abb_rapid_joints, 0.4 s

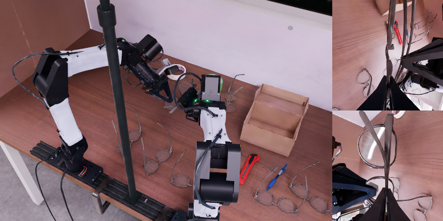R joints 25 73 53 -19 -28 44, 295 -19 231, 41 72 -56, 11 -64 -76, 4. L joints -21 87 74 -51 38 -11, 288 30 227, 10 -70 -70, -36 -69 63, 4. Camera -430 -374 1021, 60 35 -72, 50 -87 0
T_ROB_R: MoveAbsJ [24.9,72.6,52.9,-19.5,-28.1,44.0], vmax, fine, tool0;
T_ROB_R: g_MoveTo 4.0;
T_ROB_L: MoveAbsJ [-21.1,86.8,73.7,-51.0,38.2,-11.1], vmax, fine, tool0;
T_ROB_L: g_MoveTo 3.5;

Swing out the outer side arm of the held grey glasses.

T_ROB_R: MoveAbsJ [28.5,63.9,43.2,-7.2,-15.9,49.9], vmax, fine, tool0;
T_ROB_R: g_MoveTo 2.4;
T_ROB_L: MoveAbsJ [-23.6,91.1,80.6,-55.3,34.3,-25.2], vmax, fine, tool0;
T_ROB_L: g_MoveTo 0.0;
